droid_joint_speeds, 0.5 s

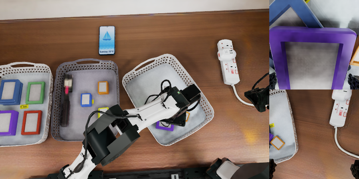R joints -48 77 80 -79 -33 -55, 241 -373 261, 53 23 -82, 24 -96 -11, 88. L joints -59 126 92 -55 0 -46, 222 -103 28, 1 -2 -100, -21 -98 2, 83. Camera 16 28 905, 36 -1 -93, -4 -100 -1

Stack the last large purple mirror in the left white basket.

[0.00, 0.00, 0.00, 0.00, 0.00, 0.00, 0.00, 0.00, 0.00, 0.01, -0.01, -0.01, 0.00, 0.33]
